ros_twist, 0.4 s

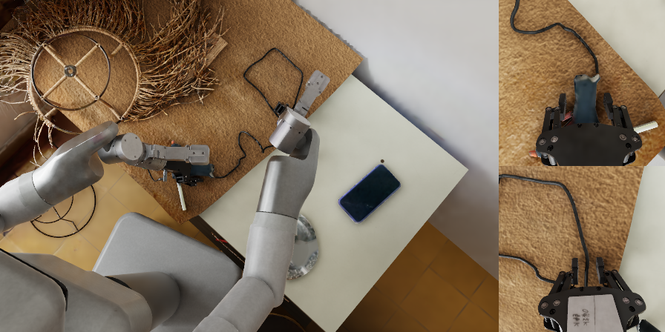R 633 -165 22, 49 12 -87, -9 -98 -18, 25. L 385 -13 29, 25 -51 -82, -90 -44 0, 53. Camera 233 -234 1204, 18 9 -98, 44 -90 0

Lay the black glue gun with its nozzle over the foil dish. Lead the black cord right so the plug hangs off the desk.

right_twist: {linear: {x: 0.001, y: 0.000, z: 0.003}, angular: {x: 0.00, y: 0.00, z: 0.00}}
right_gripper: {position: 0.024}
left_twist: {linear: {x: 0.004, y: -0.008, z: -0.013}, angular: {x: 0.00, y: 0.00, z: -0.01}}
left_gripper: {position: 0.052}
